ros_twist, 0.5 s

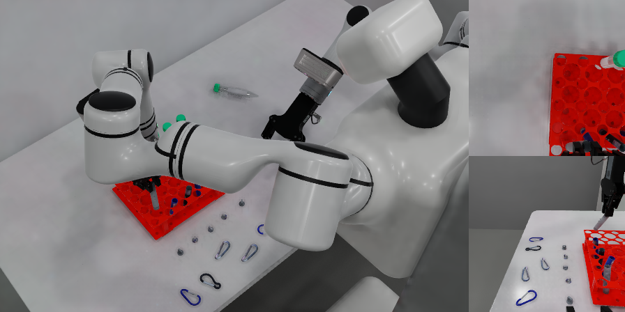R 291 -39 102, 0 82 -57, 100 0 0, 34. L 385 206 129, 1 -2 -100, 0 -100 2, 13. Camera -217 565 1118, 43 -42 -80, -70 -72 0

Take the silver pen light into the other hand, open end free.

right_twist: {linear: {x: 0.001, y: -0.003, z: 0.000}, angular: {x: 0.00, y: 0.00, z: -0.01}}
right_gripper: {position: 0.033}
left_twist: {linear: {x: -0.048, y: -0.104, z: 0.013}, angular: {x: -0.31, y: 0.01, z: -0.01}}
left_gripper: {position: 0.000}
